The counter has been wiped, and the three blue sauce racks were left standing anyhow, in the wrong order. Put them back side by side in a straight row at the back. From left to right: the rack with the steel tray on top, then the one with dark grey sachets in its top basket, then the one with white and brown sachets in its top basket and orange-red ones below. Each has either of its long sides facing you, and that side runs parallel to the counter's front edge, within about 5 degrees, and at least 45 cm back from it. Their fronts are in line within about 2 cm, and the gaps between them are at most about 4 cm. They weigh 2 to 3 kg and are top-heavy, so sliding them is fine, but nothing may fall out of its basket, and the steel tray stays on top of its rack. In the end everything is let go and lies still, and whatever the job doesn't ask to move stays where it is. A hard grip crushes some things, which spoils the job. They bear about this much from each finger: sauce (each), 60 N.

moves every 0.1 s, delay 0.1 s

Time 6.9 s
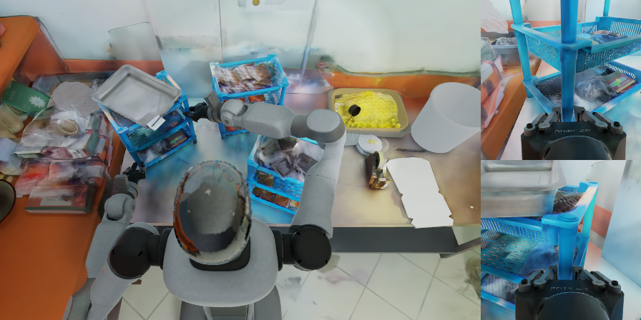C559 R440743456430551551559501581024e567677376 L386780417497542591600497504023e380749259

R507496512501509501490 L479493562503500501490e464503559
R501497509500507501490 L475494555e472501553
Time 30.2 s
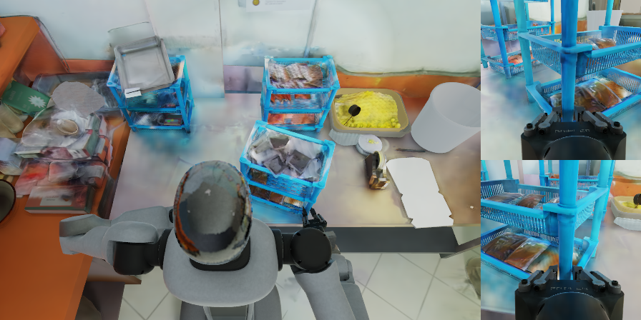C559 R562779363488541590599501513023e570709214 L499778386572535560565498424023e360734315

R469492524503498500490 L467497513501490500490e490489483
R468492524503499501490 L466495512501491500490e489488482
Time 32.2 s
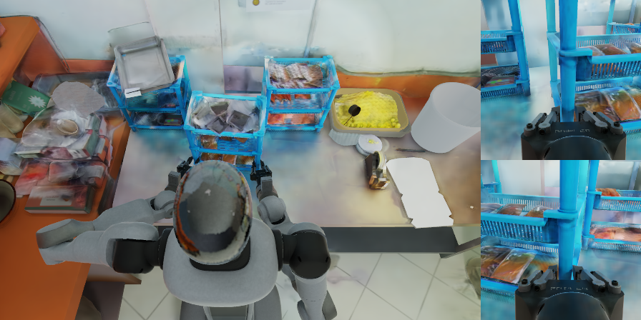C559 R517776418490535593599500510024e560770267 L447777423523535591597498476025e356729308

R488493538 L490492533501493500490e516525509
R490493538502501501490 L492492534502493500490
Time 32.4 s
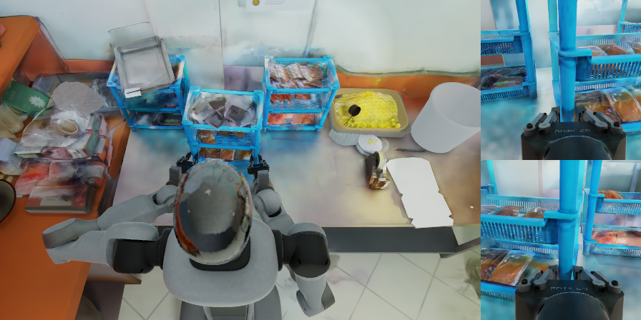C559 R516776425491535593600500510024e560772275 L445777429518536591598499481025e358734309

R491494538 L493493535502493500490
R493495539502502501490e501504544 L495494536502493499490
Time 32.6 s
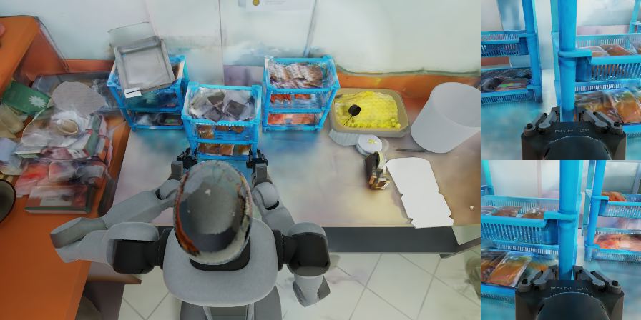C559 R515776433492534594600500509025e558774283 L444777435513536592599499486025e362738312

R494493539502503501490e505501547 L496495536502493499490
R495493539 L497496536502494500490
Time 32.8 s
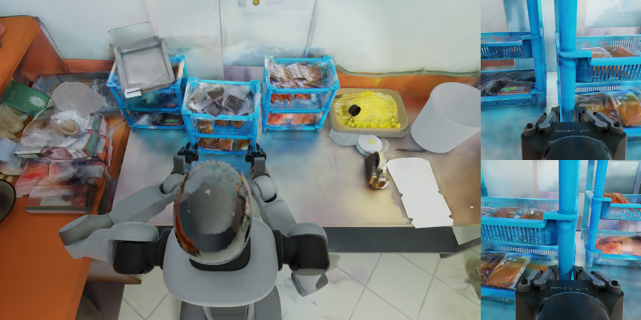C559 R515776440494534594600500506025e558775291 L443777442509535593600498491025e366742316

R495494539502502501490 L497495536501494500490
R496495539502503501490 L498495537501494500490e528520521
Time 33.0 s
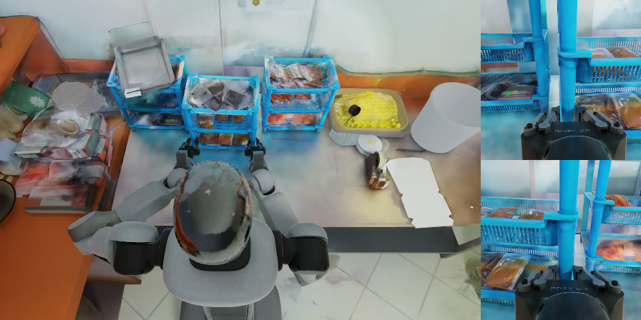C559 R514776450496533594600500504025e557775300 L443777451504535594600499497025e372747321

R497493539502503501490e502494542 L499494537501494500490e529519521
R498493539502502501490e508491543 L501494537501494500490
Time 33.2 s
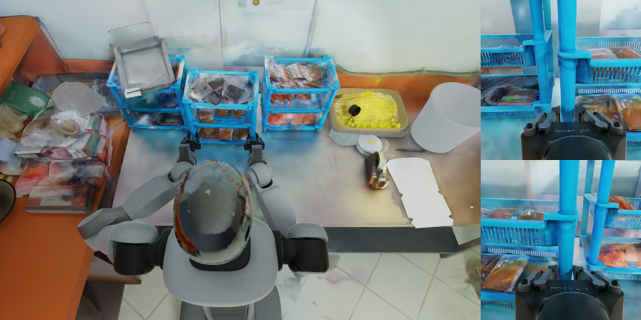C559 R515776455498533594600501502025e557774306 L443777456501535594600499500025e377749324

R498494536502501500490 L501494535502495500490
R497495524 L501495524502497500490
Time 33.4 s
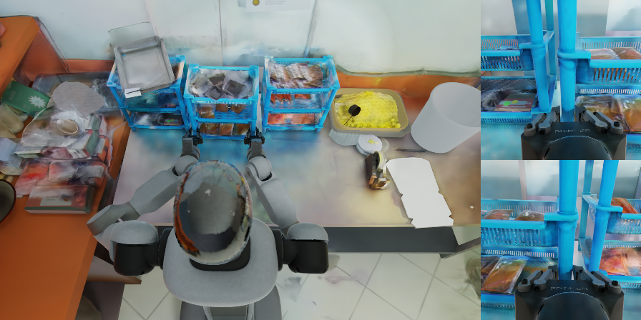C559 R516776462499532595600500501025e558772313 L443777463497535594600499504025e381751328

R497495519501501501490e506492523 L501495519501498500490
R498495519501502501490e510490525 L502495519501498500490
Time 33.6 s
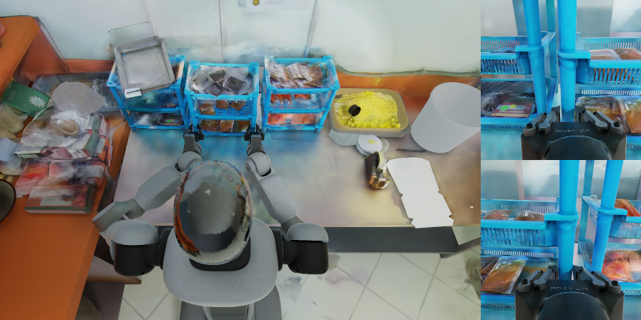C559 R515776466500532595600501500025e559771317 L443777466495535594600499506025e384752331

R498493519 L502496519501498500490
R498493516 L502496515501498500490e514505508
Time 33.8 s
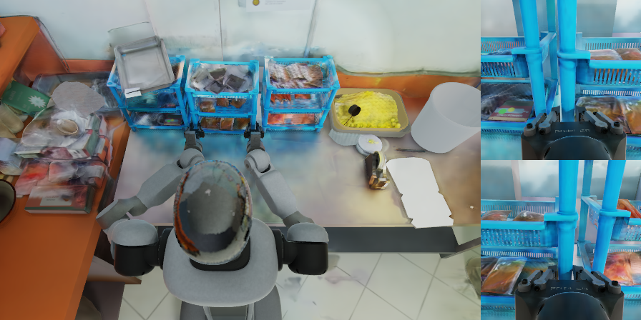C559 R516776469501533595600500499025e560770321 L443777470493535594600499507025e387753333

R498492512502501500490 L502496512e512505506
R497492510e510491516 L502494510
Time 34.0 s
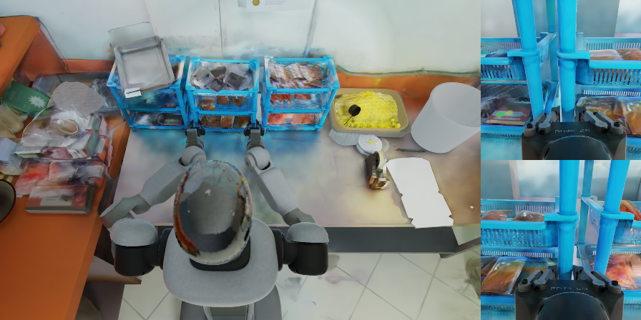C559 R516776471502533595600500498025e561769324 L443777472492534594600499509025e389753334

R497492509e514489517 L502493509501499500490
R498492509 L503493507
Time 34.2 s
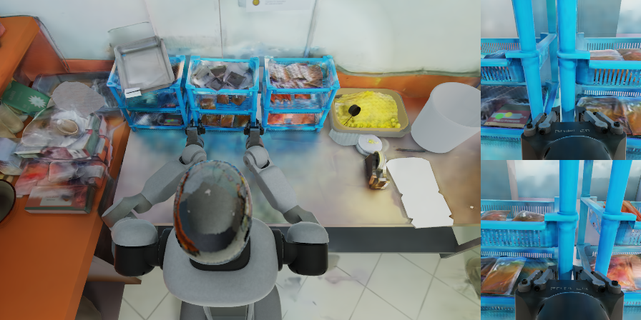C559 R516776473502532595600500498025e563767327 L443777474491535593600499510025e391754335

R498493507 L503493507
R498493507 L502493507
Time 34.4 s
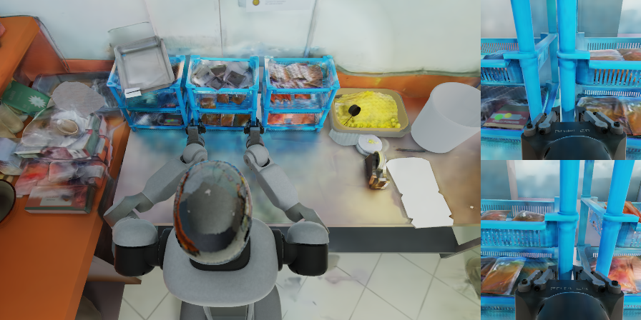C559 R516776474502532595600500498025e564766328 L443777474491535593600499510025e391754336

R498493507502501501490e508492512 L502494508502500500490
R498494507e510491513 L503494507
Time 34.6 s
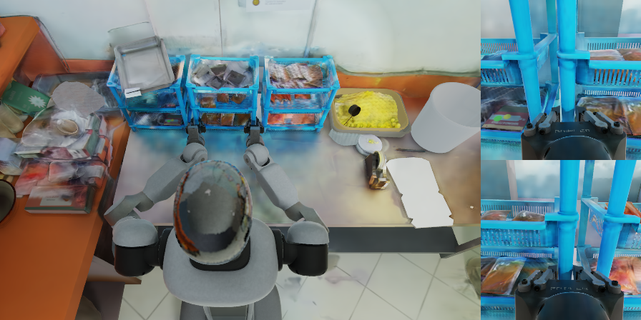C559 R516776475503532595600500497025e565765329 L443777475491535593599499510025e392754337

R498493505 L503494504
R498492503 L503492502
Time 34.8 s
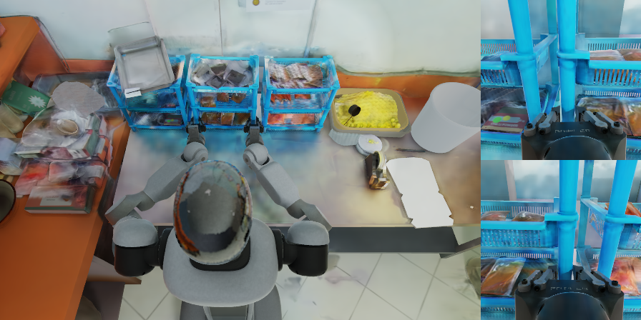C559 R516776476503532595600500497025e566764331 L443777476490534593599499511025e392754337

R498492502 L503492502
R498493502 L503493502
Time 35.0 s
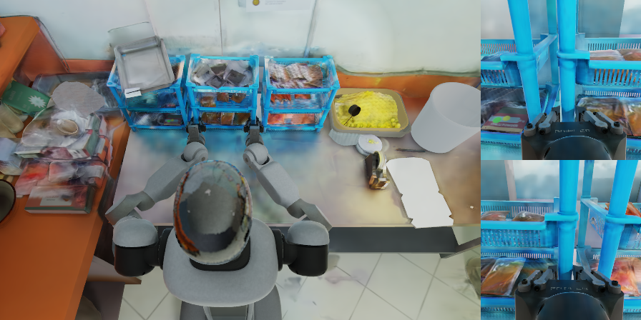C559 R516776476503532595600500497025e566764331 L443777476490534593599499511025e392754337

R500500500500500500490 L500500500500500500490
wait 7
R500500500500500500515 L500499500500500500515
R500500500500500500515 L500499500500500500515
R500500500500500500514 L500499500500500500513
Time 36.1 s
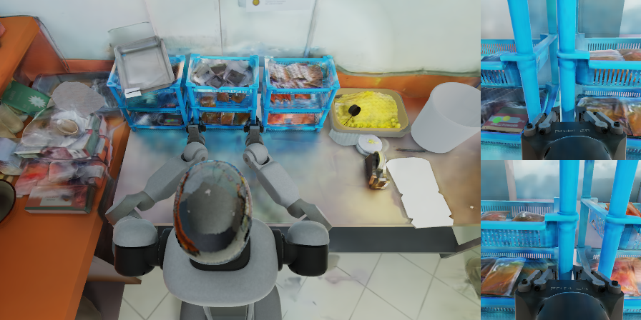C559 R516775476503531595600500497036e566764331 L443777476490534593599499510037e392754337

R501502500500500500505 L500500500500500500505
hold
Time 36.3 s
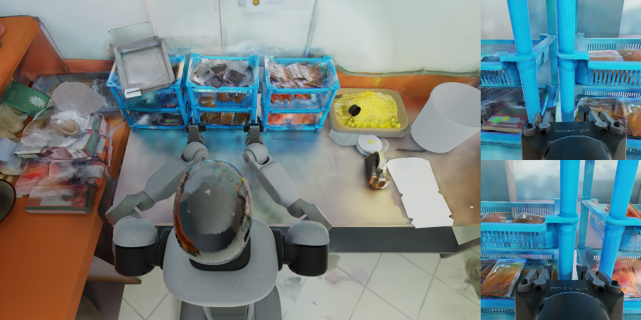C559 R516775476503531595600500497039e566764331 L443777476490534593599499510039e392754337

R501502499
R501502499
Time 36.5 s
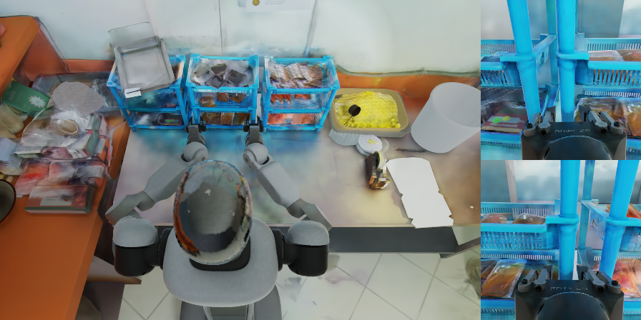C559 R516775476503531595600501497039e566764331 L443777476490534593599499510039e392754337

R501502500
R501499495 L500498495
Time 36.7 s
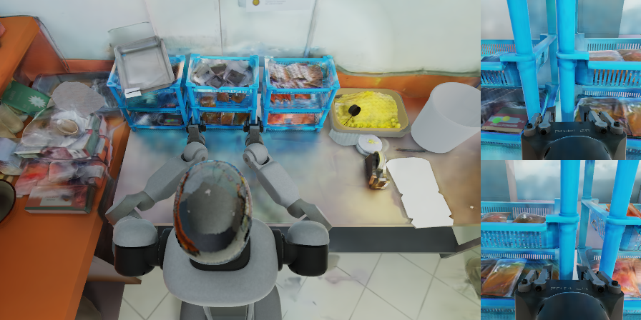C559 R516775475503531595600500497039e567764331 L443776476491534594599499510039e392754337

R501497490500501501500 L501497491500499499500
R500492478 L503494478
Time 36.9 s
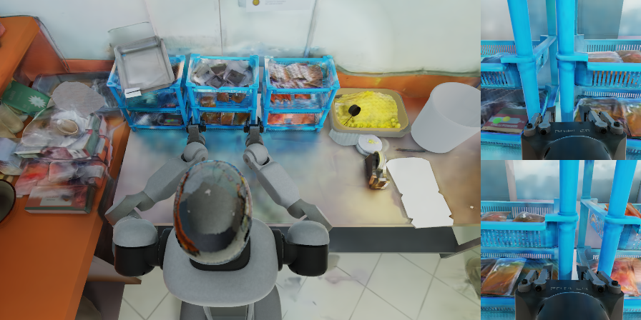C559 R516775474503531595600501496039e567765329 L443775475490534594599499511039e392754336

R500488468e516502484 L505490468
R499485461e520501481 L508486461
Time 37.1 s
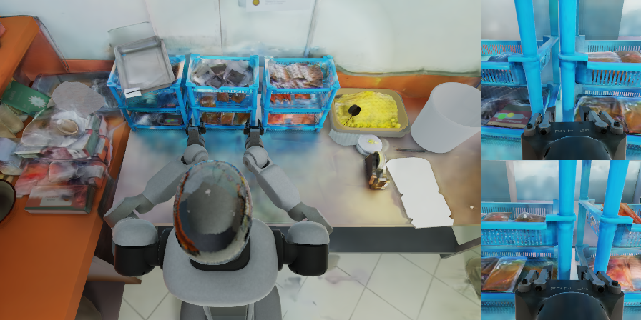C559 R517773468504532595600501495039e569765326 L443774468489534593599499512039e390755333

R498484458 L509484459
R497486462 L509487464e494507477
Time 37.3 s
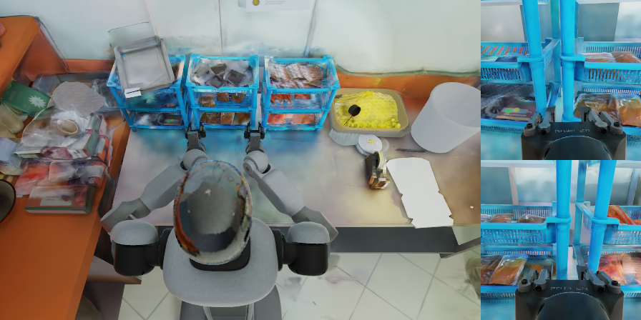C559 R517770460504531595600501495039e572766322 L444771460489534593599499512039e388756329

R497488468 L508488469e496506480
R498491479 L504492479
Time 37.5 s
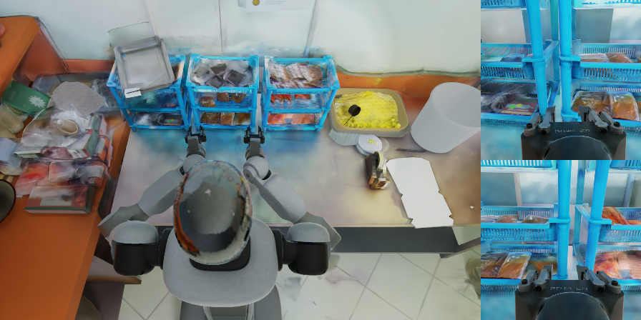C559 R516768452504531595600501496039e574766317 L446768453490534593599498511039e387757325

R499494486e511496498 L503494487
R500497493e509495502 L500498494
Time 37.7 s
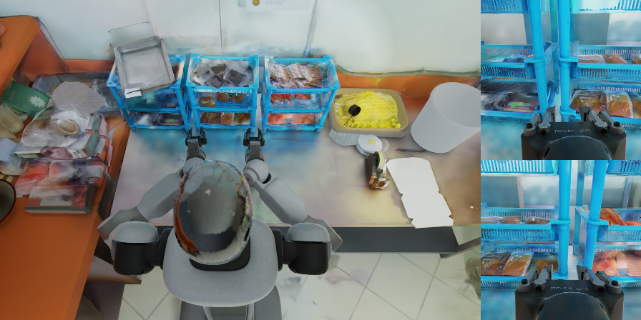C559 R516768450503532595600501496039e576766317 L446767451490534593599498511039e386757324

R499497499 L500500497
R499498500 L499502499
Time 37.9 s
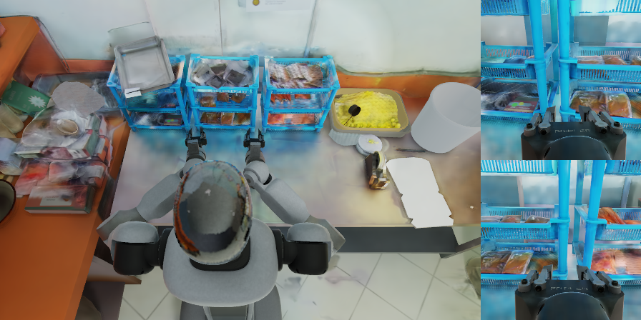C559 R516767450503532595600501496039e577765317 L446767451490534594599498511039e386757323

L499502499
L499502499
L499502499
hold
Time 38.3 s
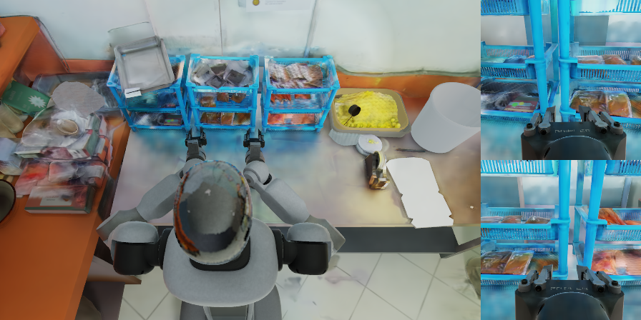C559 R516767450503531595600501496039e577765317 L446767450490534593599498511039e386757323

hold
hold
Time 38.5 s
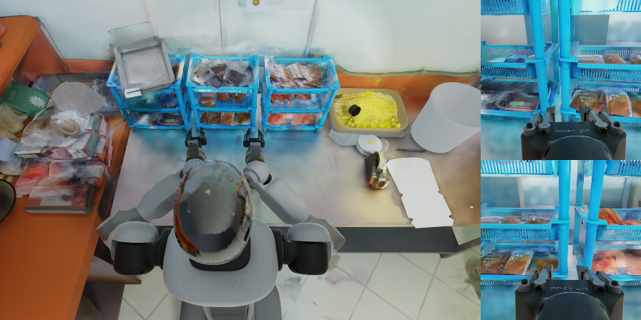C559 R516767450503531595600501496039e577765317 L446767450490534593599498511039e386757323

hold
hold
